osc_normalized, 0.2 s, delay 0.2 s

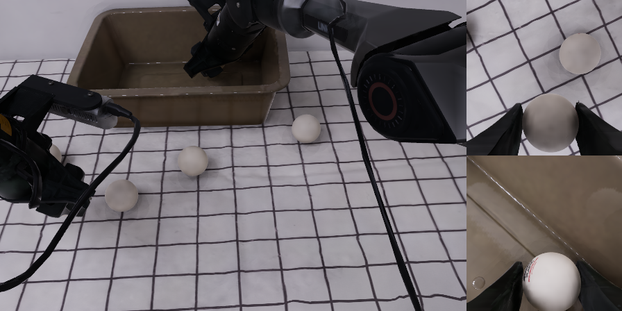R 582 12 37, 55 29 -78, 65 -73 19, 39. L 281 169 64, 29 -13 -95, -40 -92 0, 39. Camera -16 -33 443, 69 2 -73, 0 -100 -3

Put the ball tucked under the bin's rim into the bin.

[-0.020, -0.046, 0.094, 0.006, 0.054, -0.071, 0.00, 0.145, -0.040, 0.090, -0.013, -0.034, 0.012, 0.31]
